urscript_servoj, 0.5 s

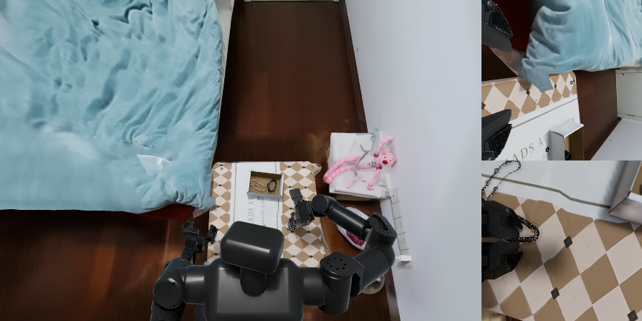R joints -45 -54 76 -98 -116 50 -52, 294 -235 20, -1 0 -100, 24 -97 0, 5. L joints 58 13 4 -143 9 25 -1, 265 225 147, 81 -12 -58, -15 -99 0, 82. Camera 5 27 1445, 41 2 -91, 2 -100 -1
servoj([-0.7805, -0.9407, 1.3344, -1.7151, -2.0259, 0.8693, -0.9132]) # right
rq_move(238) # right
servoj([1.0081, 0.2227, 0.0676, -2.4930, 0.1485, 0.4281, -0.0245]) # left
rq_move(0) # left

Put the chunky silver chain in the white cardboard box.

servoj([-0.8245, -0.9841, 1.3107, -1.7981, -2.1534, 0.8914, -1.0203]) # right
rq_move(255) # right
